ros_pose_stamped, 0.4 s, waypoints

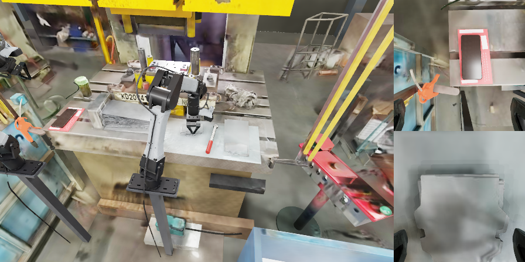R 358 -423 37, 1 0 -100, -99 -15 -1, 98. L 274 354 300, 43 -1 -90, -1 -100 1, 98. Camera -450 -548 770, 72 9 -69, 14 -99 1
right_pose: {position: {x: 0.3575, y: -0.4232, z: 0.0367}, orientation: {x: -0.759, y: 0.651, z: -0.002, w: 0.004}}
right_gripper: {position: 0.0978}
left_pose: {position: {x: 0.2743, y: 0.3545, z: 0.3003}, orientation: {x: 0.975, y: -0.003, z: 0.220, w: 0.006}}
left_gripper: {position: 0.0982}

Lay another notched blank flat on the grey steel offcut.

right_pose: {position: {x: 0.3574, y: -0.4217, z: 0.0330}, orientation: {x: -0.759, y: 0.651, z: 0.001, w: 0.007}}
right_gripper: {position: 0.0982}
